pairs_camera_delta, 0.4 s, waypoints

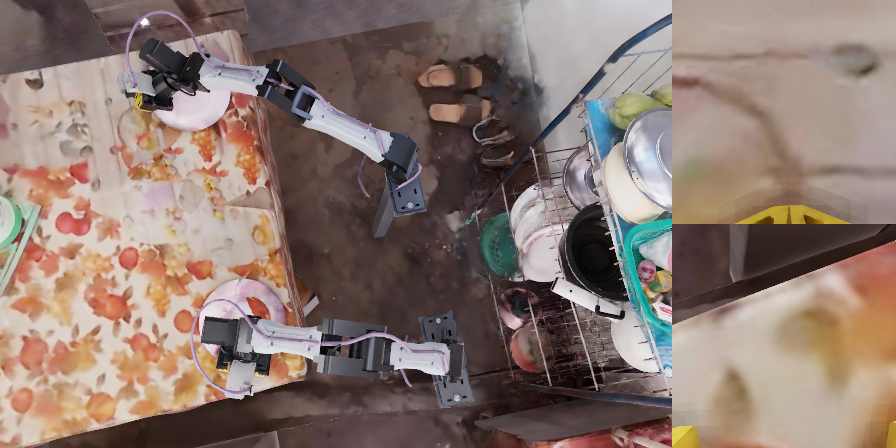R -220 342 1270, -22 64 73, -97 -18 -14, 64. L -502 -308 1380, -79 32 52, -27 -95 17, 0. Camera 1646, 0 -21 -98

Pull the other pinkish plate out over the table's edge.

R: position x=+33 y=-69 z=+23 rotation rx=+3.5 ry=+4.0 rz=-4.1 grip=+1 | L: rotation rx=+0.1 ry=+0.1 rz=-0.1
